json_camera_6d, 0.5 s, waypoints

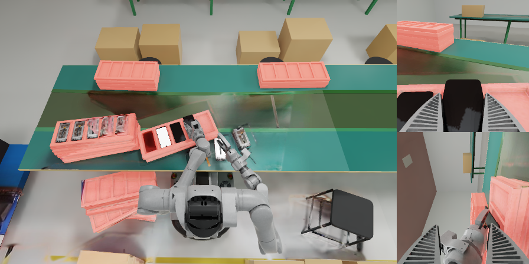R 131 40 1398, -55 -73 42, 2 49 87, 85. L -58 -69 1566, -28 -50 82, 94 -29 15, 72. Camera 1461, -1 -49 -87
{"right": {"position": [0.131, 0.040, 1.398], "rotation": [0.838, -0.482, 0.255, 0.016, 0.490, 0.872], "gripper": 0.085}, "left": {"position": [-0.058, -0.069, 1.566], "rotation": [-0.167, -0.816, -0.554, 0.944, -0.294, 0.149], "gripper": 0.072}}

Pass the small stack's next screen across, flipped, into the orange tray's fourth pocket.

{"right": {"position": [0.131, 0.040, 1.398], "rotation": [0.839, -0.482, 0.254, 0.017, 0.489, 0.872], "gripper": 0.086}, "left": {"position": [-0.056, -0.056, 1.576], "rotation": [-0.164, -0.819, -0.550, 0.945, -0.290, 0.150], "gripper": 0.066}}
